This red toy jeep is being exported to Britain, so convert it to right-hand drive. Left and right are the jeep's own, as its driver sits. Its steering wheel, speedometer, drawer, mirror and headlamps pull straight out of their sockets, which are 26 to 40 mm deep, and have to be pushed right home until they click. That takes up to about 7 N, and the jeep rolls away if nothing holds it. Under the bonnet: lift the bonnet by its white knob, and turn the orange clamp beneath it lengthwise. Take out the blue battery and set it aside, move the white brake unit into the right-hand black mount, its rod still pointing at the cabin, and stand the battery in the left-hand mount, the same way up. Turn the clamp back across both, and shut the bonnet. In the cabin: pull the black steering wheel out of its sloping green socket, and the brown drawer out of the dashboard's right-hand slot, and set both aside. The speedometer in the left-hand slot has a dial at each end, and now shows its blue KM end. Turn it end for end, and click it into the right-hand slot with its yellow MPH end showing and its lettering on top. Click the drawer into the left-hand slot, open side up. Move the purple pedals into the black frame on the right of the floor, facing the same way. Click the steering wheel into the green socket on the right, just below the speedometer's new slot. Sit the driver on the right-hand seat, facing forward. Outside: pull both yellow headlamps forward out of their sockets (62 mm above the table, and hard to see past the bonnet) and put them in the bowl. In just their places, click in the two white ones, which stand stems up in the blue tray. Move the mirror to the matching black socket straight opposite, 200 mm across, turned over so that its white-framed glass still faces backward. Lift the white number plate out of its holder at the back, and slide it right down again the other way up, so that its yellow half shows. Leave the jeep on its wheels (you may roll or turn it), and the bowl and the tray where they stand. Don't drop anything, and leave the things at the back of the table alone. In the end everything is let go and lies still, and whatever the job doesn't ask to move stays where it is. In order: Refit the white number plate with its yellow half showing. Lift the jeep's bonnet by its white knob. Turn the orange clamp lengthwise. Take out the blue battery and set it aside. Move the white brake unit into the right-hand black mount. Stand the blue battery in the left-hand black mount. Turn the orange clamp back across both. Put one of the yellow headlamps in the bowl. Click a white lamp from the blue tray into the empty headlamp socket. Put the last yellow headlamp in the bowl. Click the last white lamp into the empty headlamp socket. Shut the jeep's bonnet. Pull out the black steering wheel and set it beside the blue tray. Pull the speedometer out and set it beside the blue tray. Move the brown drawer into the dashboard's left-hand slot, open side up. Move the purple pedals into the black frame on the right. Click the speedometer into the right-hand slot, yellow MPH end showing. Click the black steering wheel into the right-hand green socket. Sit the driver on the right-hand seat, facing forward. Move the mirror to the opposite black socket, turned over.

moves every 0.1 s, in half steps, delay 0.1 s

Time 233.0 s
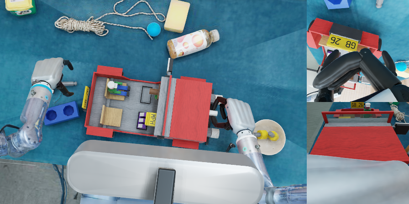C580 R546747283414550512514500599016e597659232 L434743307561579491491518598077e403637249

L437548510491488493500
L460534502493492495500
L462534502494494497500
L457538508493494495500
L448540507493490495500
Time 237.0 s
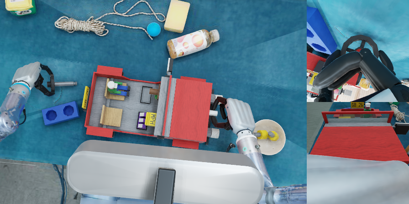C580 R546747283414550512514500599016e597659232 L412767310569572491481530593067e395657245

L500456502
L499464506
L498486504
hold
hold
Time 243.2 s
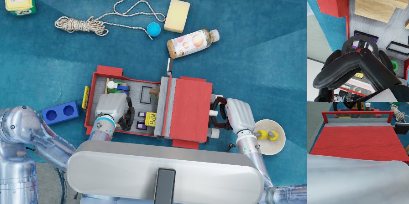C580 R546747283414550512514500599016e597659232 L481750280563574475504529596068e437648264

L514504497
L514504497
L516506497
L514504497
L514504497
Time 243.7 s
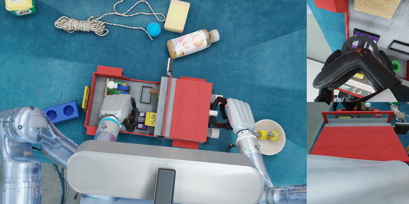C580 R546747283414550512514500599016e597659232 L484751279563573475504529596068e440650264

L516504497
L516504497
L516504497
L516504497500500500490
L516504497
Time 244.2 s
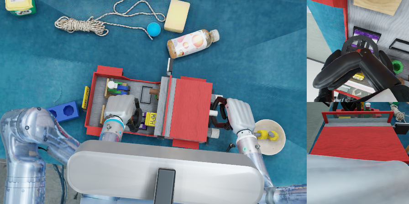C580 R546747283414550512515500599016e597659232 L486752279563574475504529596068e442651264

L500500500
R496500498 L500500500500500500490
R496500498
R496500498
R496500498
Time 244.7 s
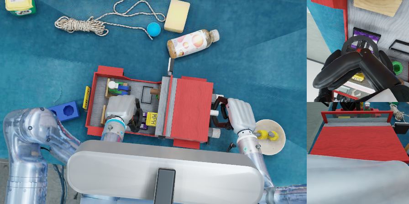C580 R547747283415551513515500599016e597659232 L487753279562574475503529596068e443652264

R496500498
R496500498 L500500500500500500519
R496500498 L500500500500500500519
R496500498 L500500500500500500515
L502500500500500500505
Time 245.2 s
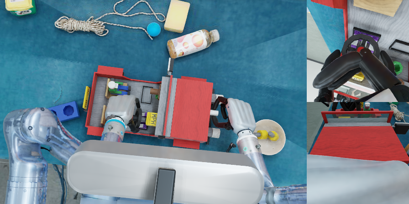C580 R547747283415550513515500599016e597659232 L487753279562574476503529596074e443651264

hold
hold
hold
L495478507
L491456513
L486440523504504498500
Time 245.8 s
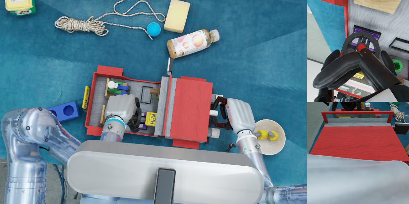C580 R546747283415550512514500599016e597659232 L486748280562574476503529596075e439647263

L483438528505506493500
L466438543509512489500
L453438553515520487500
L443460558517522484464
L447482553515522485464
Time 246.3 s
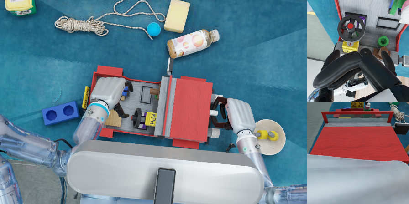C580 R546747283414550512514500599016e597659232 L479734292567570474519517597062e422637259

L461498534509514491483
L468512527509512493500
L474522527509514491500
L469526529507510493500
L476520520505510493500
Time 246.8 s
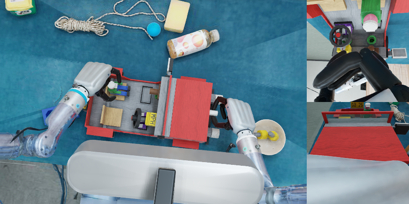C580 R546747283414550512514500599016e597659232 L471736300569567473530507595042e405641252

L483518514506508495500
L485520509504506498500
L493518507502506498500
L491514507
L492512505502504498500
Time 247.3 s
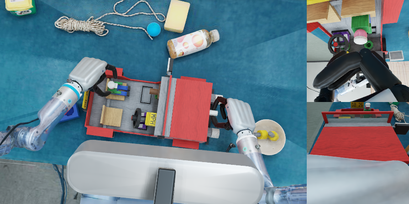C580 R546747283414550512514500599016e597659232 L467740304570565472536502593042e399649249

L492512505
L490514505502504498500
L494510503
L496508500
hold
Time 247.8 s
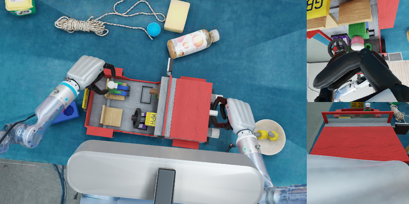C580 R546747283414550512514500599016e597659232 L466742306571564471538500592042e397653247

hold
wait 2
L502514498
L504526496
L504530496
L502528496
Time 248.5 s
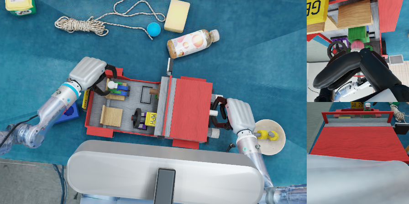C580 R546747283414550512514500599016e597659232 L467745305571564471538500592042e398655248

L502520498
L500512498500500500460
L498504500500500500460
L496500500500500500482
L498500500500500500482
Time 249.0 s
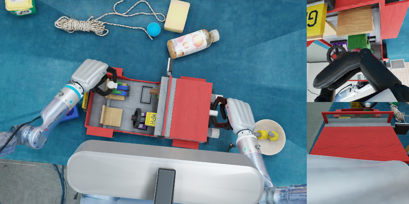C580 R546747283414550512514500599016e597659232 L467748305571564470538500592022e398658248

L498500500500500502482
L498484500
L498468500
L498476502
L498492502
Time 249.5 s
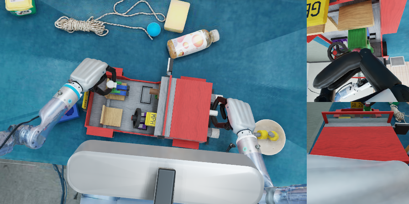C580 R546747283414550512514500599016e597659232 L467744305571564471538500592023e397655248

hold
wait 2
L498480496499504490490
L497462492498508482490
L490448481500514480490
L491438465500518476490
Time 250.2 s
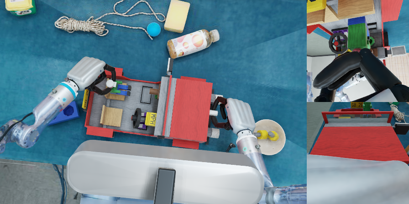C580 R546747283414550512514500599016e597659232 L468739303576556467541498591023e394654244

L485466447501512490490
L486494435502504504490
L493504424496498502490
L493520442499492506490
L494536462501490512490
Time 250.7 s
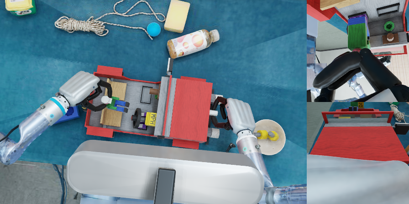C580 R546747283414550512514500599016e597659232 L464735288575555463546496589023e387652236

L501534470497488508490
L502526476497490506490
L500518484498494504490
L501518492498496502490
L502518496500496502490
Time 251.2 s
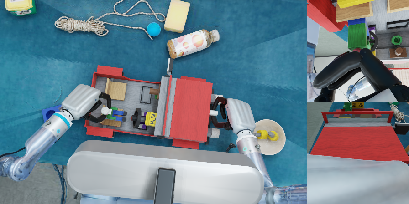C580 R546747283414550512514500599016e597659232 L464741283574559467541500591023e386655235

L502518496
L500514498500498502490
L498516498
L500514498500498504490
L500514498
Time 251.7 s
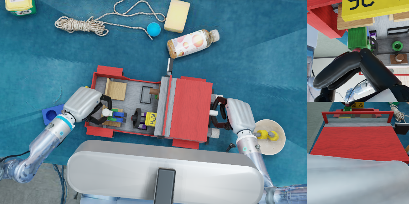C580 R546747283414550512514500599016e597659232 L464746282572562469539500592023e387659235

L502506498
hold
hold
hold
L500504500498498502490
L500506500
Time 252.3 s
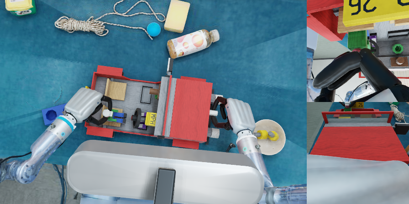C580 R546747283414550512514500599016e597659232 L464747282572562469539501592023e387660236

L504506500498498500490
L502510500
L500508500
hold
L500500500
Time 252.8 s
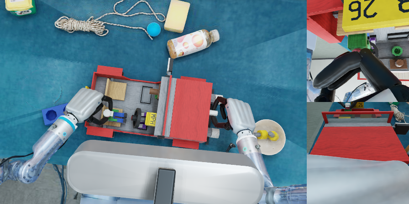C580 R546747283414550512514500599016e597659232 L465748282572562469538501593023e388661236

hold
hold
hold
hold
L500500500500500500531
L500500500500500500531
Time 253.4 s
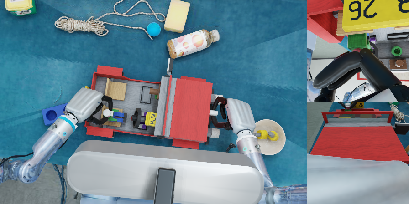C580 R546747283414550512514500599016e597659232 L465748282572562469538502593023e388661237

L500500500500500500521
L500500500500500500506
hold
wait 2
L494484499
L486468499
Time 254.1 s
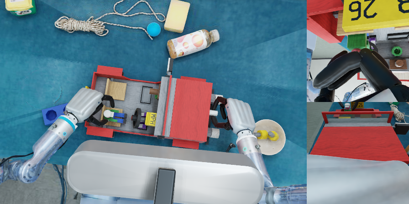C580 R546747283414550512514500599016e597659232 L464747282572562469538502593042e388658237

L487450507504504504500
L491440511509506507500
L518438522515514513500
L537444531520518520500
L550444536522522522480
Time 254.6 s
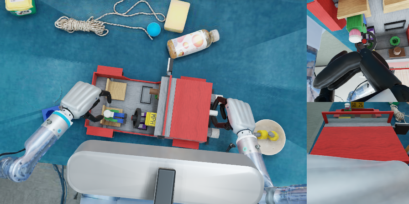C580 R546747283414550512514500599016e597659232 L464735285564570469545498590042e389647238

L549446534522520520480
L545452534522522520491
L545460532520522522500
L545470532520522522500
L545476532520524520500
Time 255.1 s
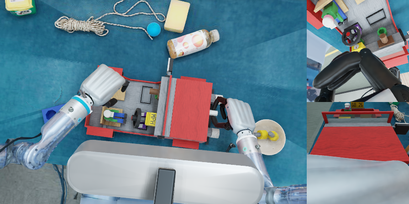C580 R546747283414550512514500599016e597659232 L478723294540588475564492576028e402636248

L543486530520526520500
L543492530520526520500
L545496528518526520500
L545496528518526520500
L543496528520526520500
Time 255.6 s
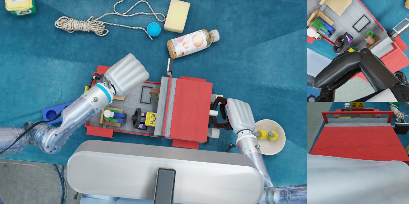C580 R546747283414550512514500599016e597659232 L487720302520597483580494560028e412632254

L543498528520526522500
L545506528520526522500
L547514528518526520500
L545532526518526520500
L545542526520526520500
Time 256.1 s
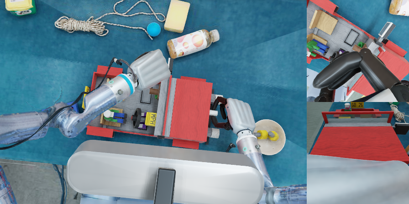C580 R546747283414550512514500599016e597659232 L498722309499600499592501539028e424633258

L544552522518524520500
L544556524518524520500
L530542515511516513500
L525538512509514511500
L526534516511514511500
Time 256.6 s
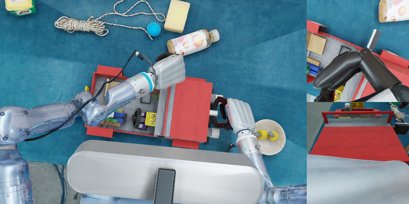C580 R546747283414550512514500599016e597659232 L508734316484597517597512522027e435643263

L525534512511514511500
L521528510509512509500
L513518505505506506500
L510514503504504504500
L511512505504506504500
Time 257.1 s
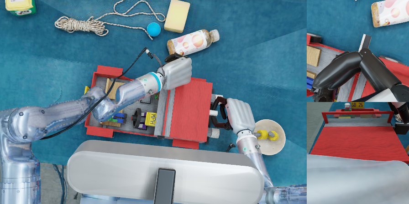C580 R546747283414550512514500599016e597659232 L512740318479595525597518515027e439650264

L511512507504506504500
L509512507504504504500
L508514503502504504500
L510514503502506504500
L510510503504504504500
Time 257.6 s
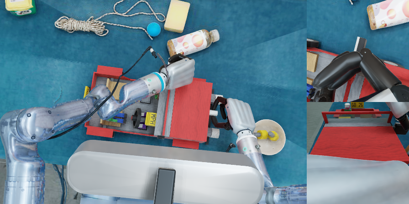C580 R546747283414550512514500599016e597659232 L514742320477593528597520511027e441653264

L504506502
L504502500
hold
hold
hold
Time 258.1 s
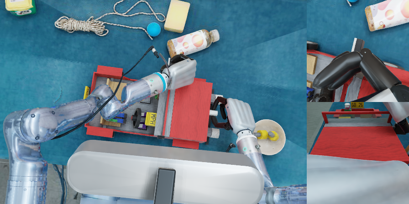C580 R546747283414550512514500599016e597659232 L515743320476592530597522510027e442655264

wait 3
L497508510
L494516519
L488524525500502500500
L490524523
L489518513502502504473
L496504504502502502473
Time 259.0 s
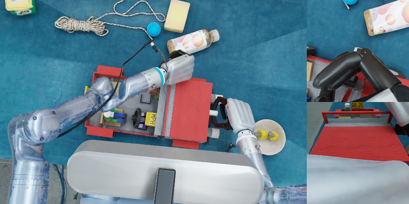C580 R546747283414550512514500599016e597659232 L514747325477593530597521510017e442659264

L500502500500500500488
L498502500500500500488
L498502500500500500488
L499502508
L501502514
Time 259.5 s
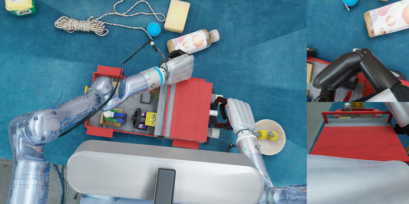C580 R546747283414550512515500599016e597659232 L514747325478593529597520510017e443660264

L500500524
L497500528
L492500525
R496500498 L490500525503498506490
R496502496 L488500527
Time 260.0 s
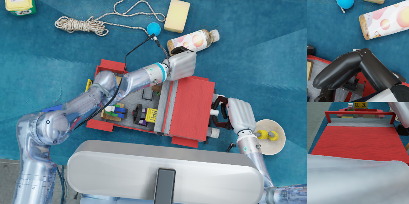C580 R547746284415550513515500599016e597659232 L517748328479594528598519508017e448661263

R496502496 L487500531504498504490
R496502496 L485500532504498504490
R495502494 L483498534505496506490
R495504494 L479498536507496505490
R495504494 L477498532507496505490
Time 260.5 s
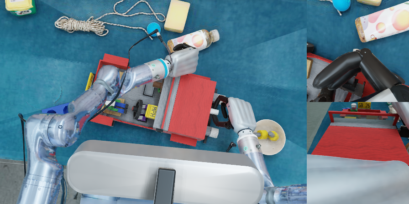C580 R547746284415550514515499599016e597659232 L519748330481594528598518506017e451662262

R495504492 L475498530505494506490
R495506492 L473498529505494508490
R495506492 L472498527505494508490
R495506492 L472498527507492505490
R495506492 L472498527507492505490
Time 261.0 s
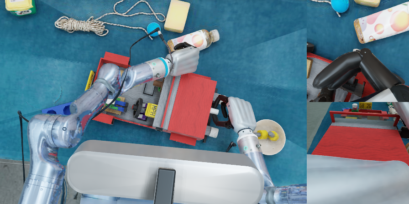C580 R547746284415550514515499599016e597659232 L519748330480594528598519506017e453662262

R495506490 L472498527503492506490
R495506490 L472498527503492506490
R497506490 L472498525505494506490
R497506490 L472498525505494506490
R497506490 L472498525505494506490
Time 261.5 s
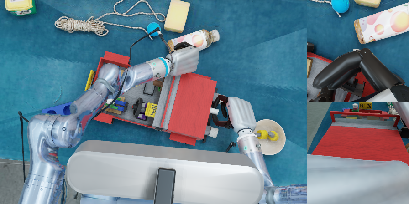C580 R547746284415550514515499599016e597659232 L519748331480594528598519506017e453662262

R497506490496500500523 L472498525505494506490
R497506490496500500523 L472498525505494506490
R497506490496500500515 L472498525505494506490
R500504496 L478498522504494504490
R500504496 L480498520504494504490
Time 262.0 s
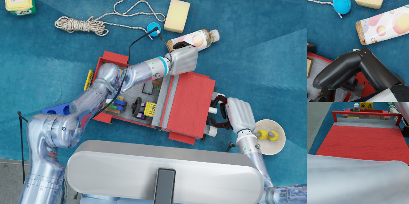C580 R546746284414550513515500599030e597659232 L518748331480594528598519507017e452662262

R500504496 L480498520504494504490
R500504496 L480500518502494504490
R510482495498498498500 L480500518502494504490
R520460496 L480498518502494504490
R503458506500492484500 L480498518502496504490
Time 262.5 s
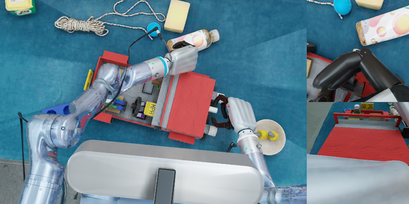C580 R547742283414550512514500599032e595655233 L518748332479594529598519507017e452662262

R481466516501486472500 L482500518502496504490
R464466523503484472490 L487498513
R464468527503486472490 L493500507
R462476524503486472495 L493500507
R460478522505484469500 L493500507
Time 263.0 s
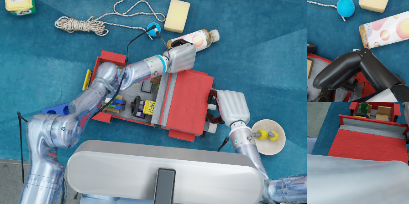C580 R540736287430572501499498600027e585643240 L516748333478593529598520509017e452662262

R459484516503484470500 L493500507
R457486516503484472500 L493500507
R459492514503486470500 L493500507
R457496512503486470500 L493500507
R457502508503484472500 L493500507
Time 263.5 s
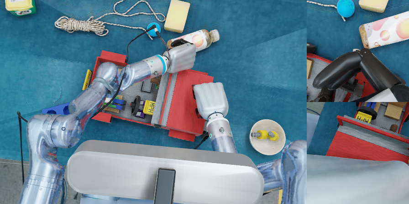C580 R531734289451587494485499599027e569638247 L516748333478593529598520509017e452662262

R461506508504486474500 L493500507
R476518506502492484500 L493500507
R488522505503498494500 L492500505
R500522504 L492500505
R501518506e502524504 L492500505
